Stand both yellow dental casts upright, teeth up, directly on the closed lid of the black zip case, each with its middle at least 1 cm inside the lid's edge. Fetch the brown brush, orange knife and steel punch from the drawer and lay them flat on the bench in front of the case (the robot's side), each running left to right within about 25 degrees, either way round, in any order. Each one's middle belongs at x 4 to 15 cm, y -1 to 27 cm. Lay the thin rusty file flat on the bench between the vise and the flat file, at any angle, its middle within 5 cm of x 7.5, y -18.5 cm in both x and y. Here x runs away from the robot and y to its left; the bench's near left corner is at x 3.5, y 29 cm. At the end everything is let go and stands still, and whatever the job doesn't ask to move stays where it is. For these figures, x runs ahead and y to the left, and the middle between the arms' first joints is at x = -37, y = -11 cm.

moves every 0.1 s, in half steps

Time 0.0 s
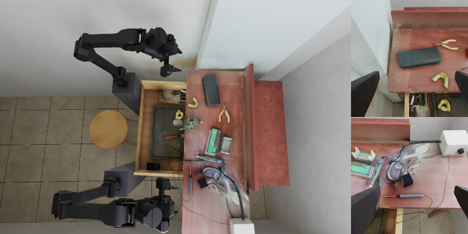C579 R506689200576565498497499400087 L510686354578562497496500400086

L500498500500500500460
L500496500500500500460
L500496500500500500460
L500498500500500500482
hold
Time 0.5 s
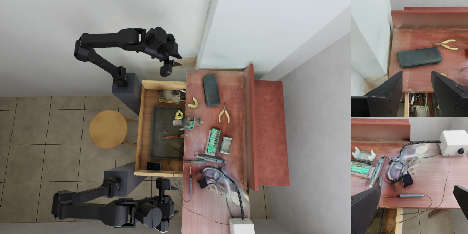C579 R506689200576565498497499400086 L510686354578563497496500400031

hold
hold
hold
L506506497502504502500
L520524488505512507500
L538548475511522514500
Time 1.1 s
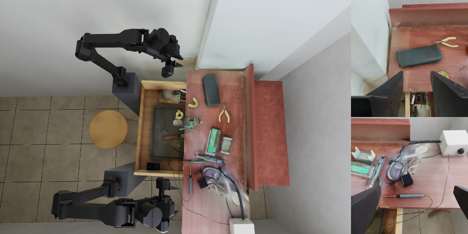C579 R506689200576565498497499400086 L513689353576565495491502400030

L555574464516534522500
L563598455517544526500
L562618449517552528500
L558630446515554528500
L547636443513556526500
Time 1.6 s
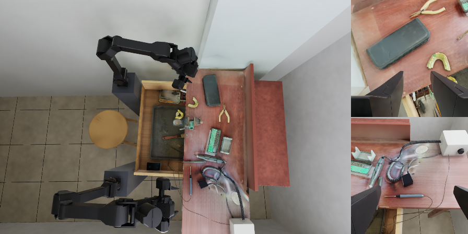C579 R506689200576565498497499400086 L527717341553582479452509413030

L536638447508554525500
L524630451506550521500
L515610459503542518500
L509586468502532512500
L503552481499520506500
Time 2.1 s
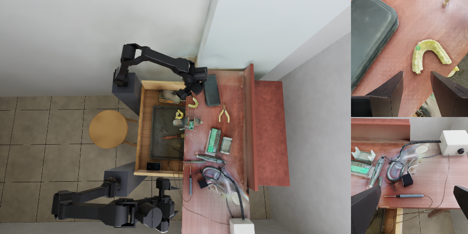C579 R506689200576565498497499400086 L531745331529590467423501436030

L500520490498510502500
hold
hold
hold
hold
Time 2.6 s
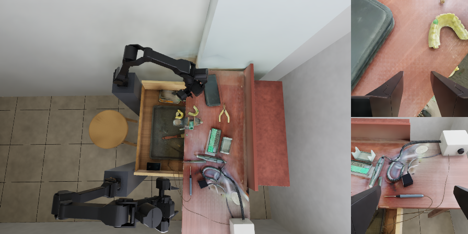C579 R506689200576565498497499400086 L531746331527590466421501438030

hold
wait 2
L498500478495498497500
L492500432486498488500
L486500419484498487500
L490498453491498493500
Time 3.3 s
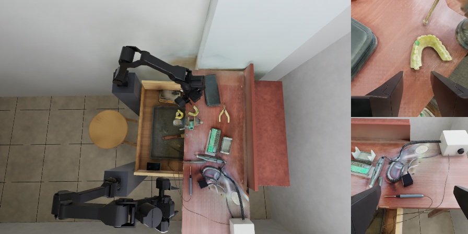C579 R506689200576565498497499400086 L530746319533585459422500437030

L498498490
hold
hold
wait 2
L509516492
L522548476500504500500
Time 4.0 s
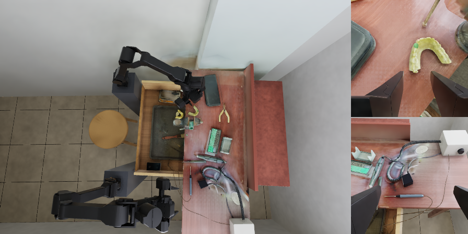C579 R506689200576565498497499400086 L530747319534585459422501437030

L524560472
L513536484
L503508493
hold
hold
hold
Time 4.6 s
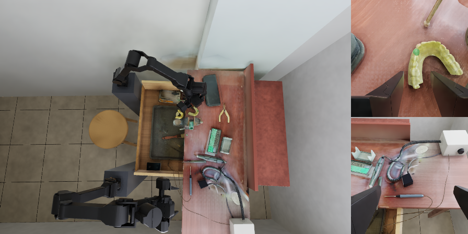C579 R506689200576565498497499400086 L533755315533585459421500439030

L498500502500500500470
L498500502500500500470
L500498500500500500484
L500500500500500500491
L500500500500500500491
L500500500500500500491
L490466512
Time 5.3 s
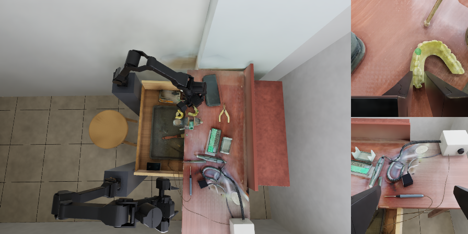C579 R506689200576565498497499400086 L533754315532585459421500438010

L482432523
L487446518
L497482505
hold
hold
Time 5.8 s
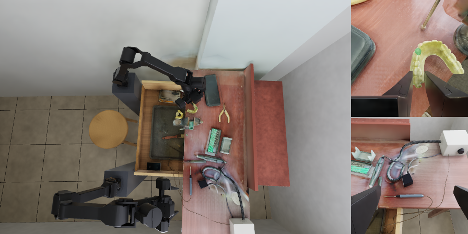C579 R506689200576565498497499400086 L531746318533585459421501438010

hold
L514500508500494500491
L549496526500476500491
L588494552500456502492
L610494573500442502492
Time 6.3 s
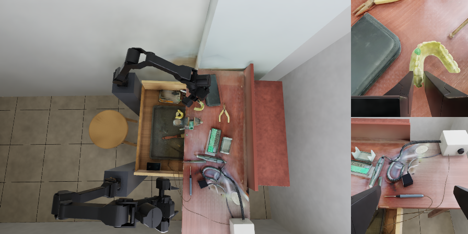C579 R506689200576565498497499400086 L543746324540585466435500424009

L611494582500440498492
L592498576497446496492
L559500551498464498492
L524500524500484500492
L507498503
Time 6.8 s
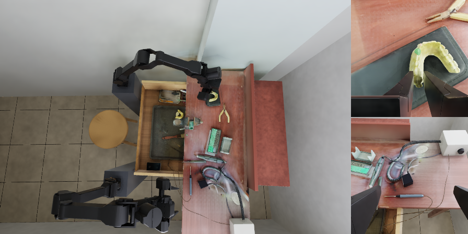C579 R506689200576565498497499400086 L558746337549585481463500407009

hold
hold
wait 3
L500504500
L501508504
L500512500
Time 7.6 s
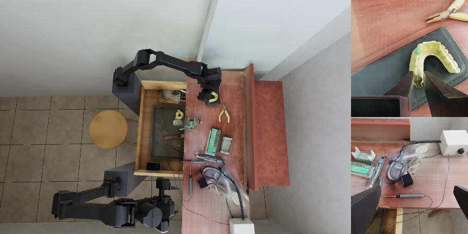C579 R506689200576565498497499400086 L559747337549585481463500407009

L500512502
L498512500
L498510500
L498510500
L500508500
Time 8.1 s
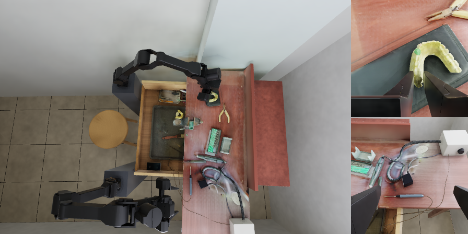C579 R506689200576565498497499400086 L559748337550585481463501407008

L498512500
L500500500
hold
hold
hold
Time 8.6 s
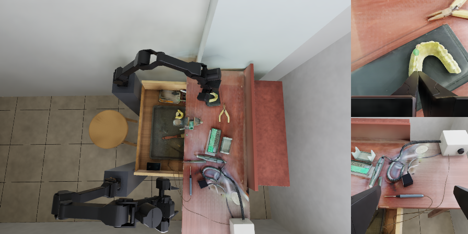C579 R506689200576565498497499400086 L559748337549585481463500407000

hold
L494468503
L487434504
L471432507497498482531
L459450509494498465531
L452468506491498459525
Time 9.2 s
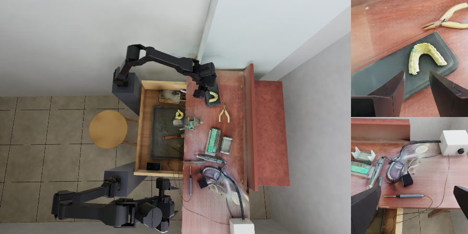C579 R506689200576565498497499400086 L552737339561576479464504407030

L454466502491498461500
L455462498491496459500
L455466496491496459500
L473480498494498477500
L492494499499500492500
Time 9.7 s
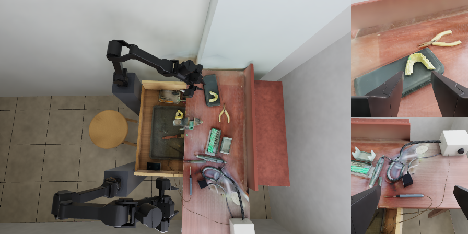C579 R506689200576565498497499400086 L544730338580555476467507406031

hold
hold
hold
L487514494499500504500
L457546477498500513500
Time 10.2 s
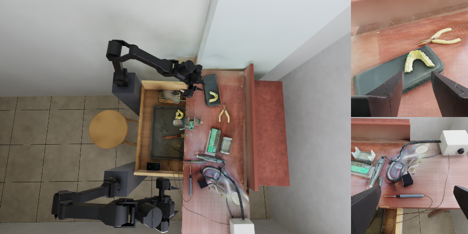C579 R506689200576565498497499400086 L542732337579556476467507406031

L418580459498500523500
L386602452498500527500
L375604458501500528500
L388588473502500524500
L425554486501500516500
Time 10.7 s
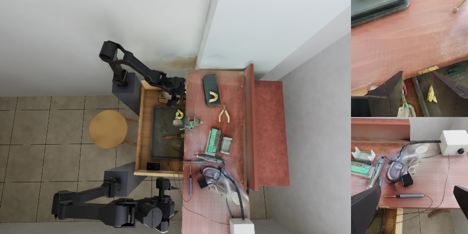C579 R506689200576565498497499400086 L515754328565572476466500406031

L469520495
L496500499
hold
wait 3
L501508496
L501530480500498500500
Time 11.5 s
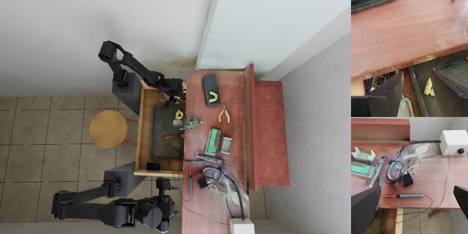C579 R506689200576565498497499400086 L513755328564573476466499406031

L499560460500496502500
L493586444500494502500
L483602436500492502500
L469608438500492500500
L458602446500494498500
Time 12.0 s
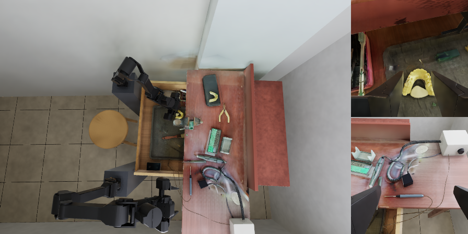C579 R506689200576565498497499400086 L509779313565573480471499404031

L454590457500494498500
L460570470
L473542484
L489516496
L496504499
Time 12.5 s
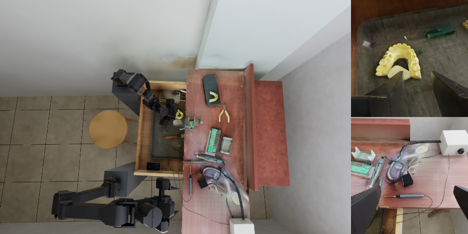C579 R506689200576565498497499400086 L502791308567572481473500404031

hold
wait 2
L514514498500498500500
L539538491500496498500
L545544492
L526526496
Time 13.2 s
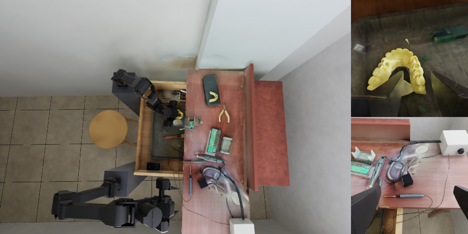C579 R506689200576565498497499400086 L508797307568572483476500403031

L508506499
hold
hold
hold
L500500498500500500469
L500500500500498500469
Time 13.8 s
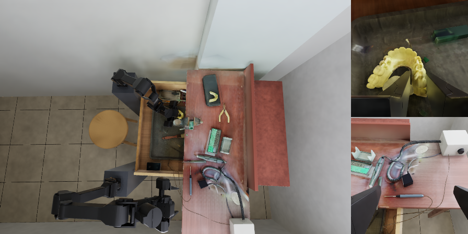C579 R506689200576565498497499400086 L509797307567572483475500403014

L500500500500498500484
L500500498500500500488
L500500500500500500488
L500500500500500500488
L490466502
L481432505
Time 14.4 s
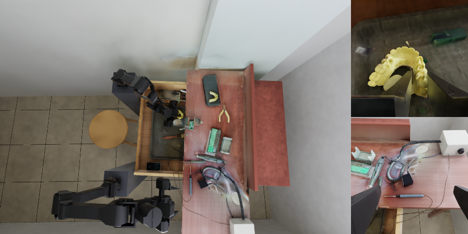C579 R506689200576565498497499400086 L508795307567572483475500403012

L470422525503500506490
L465426547508500511490
L473426555511500514490
L482424552511502514490
L498420549510502512490
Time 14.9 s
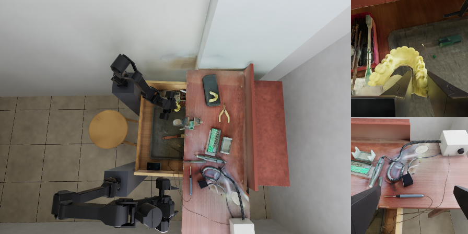C579 R506689200576565498497499400086 L502773318560579488475504403012

L506418548510502512490
L522412543510502512490
L531408541510502512490
L546406541512502512490
L553404540510502512490
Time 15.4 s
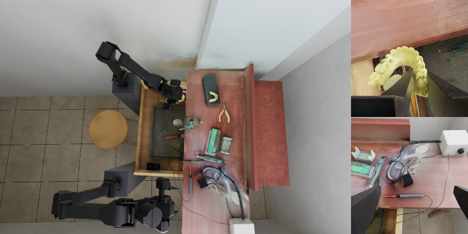C579 R506689200576565498497499400086 L508754328552586494473510404012

L535442525505500507490
L512480508
L497504496
hold
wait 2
L521498505497498496490
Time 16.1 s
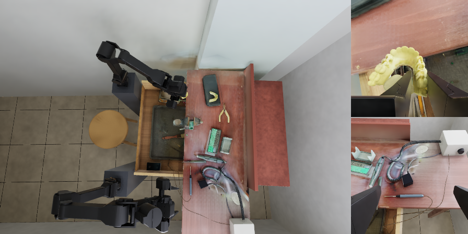C579 R506689200576565498497499400086 L513746331549587496473511404012

L574496516490492490490
L638492535484488480490
L679492561481484473490
L681498585482484469490
L651504590485486472490
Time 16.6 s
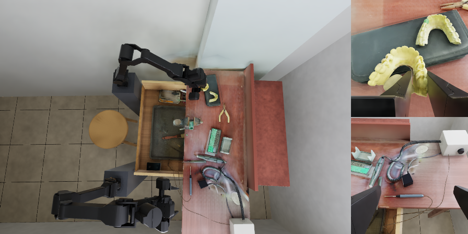C579 R506689200576565498497499400086 L548747345565576493487502401012

L597502567491492481490
L541500527497498492490
L509498503
hold
hold
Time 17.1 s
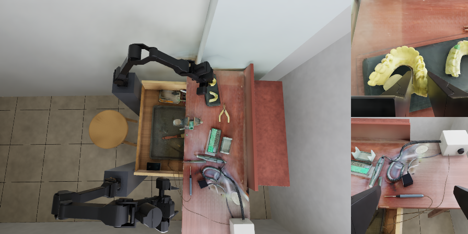C579 R506689200576565498497499400086 L557747350569572492489500401012

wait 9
L502504500
L502508498
L500510500
L498512502
L498512500
L500510500
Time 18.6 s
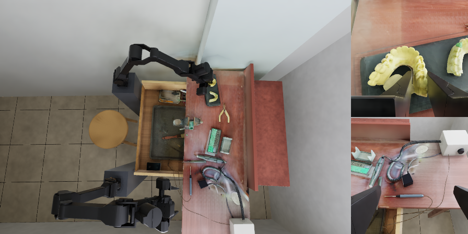C579 R506689200576565498497499400086 L557749350569572492489500401012

L500508500
L500508500
L500510500
L500512500
L500512500
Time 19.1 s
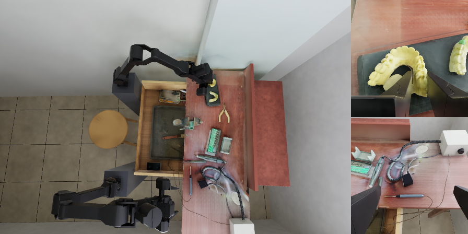C579 R506689200576565498497499400086 L557751350569571492489500401012

L498512500
L498512500
L500500500
hold
hold
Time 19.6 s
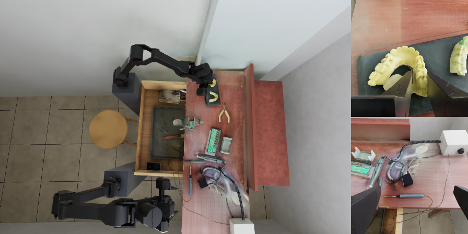C579 R506689200576565498497499400086 L557751350570571492489500401012

hold
hold
L500502500500500498516
L500502500500500498516
L490468502500500500515
L478434504
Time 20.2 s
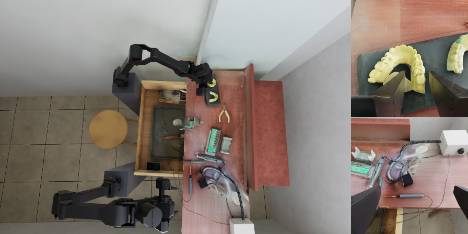C579 R506689200576565498497499400086 L556748350569572491488500401027

L448422491512512498500
L422428473523524494500
L444464479518518497500
L483488493506506499500
hold
